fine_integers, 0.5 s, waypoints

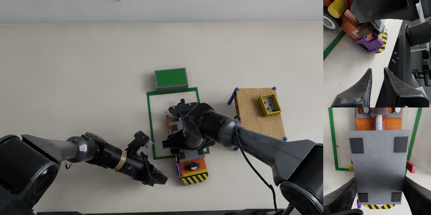R 226 -84 68, 2 1 -100, 20 -98 -1, 76. L 136 2 57, -25 -78 -58, -54 -39 75, 21. Camera 3 3 850, 41 -1 -91, -2 -100 0
22591,-8401,6790,-31157,-3196,-391,7552,13566,158,5731,20512,-7724,600,2106

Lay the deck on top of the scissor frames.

22583,-8301,7107,-31183,-3349,-332,9018,13546,174,5766,20511,-7717,586,1984
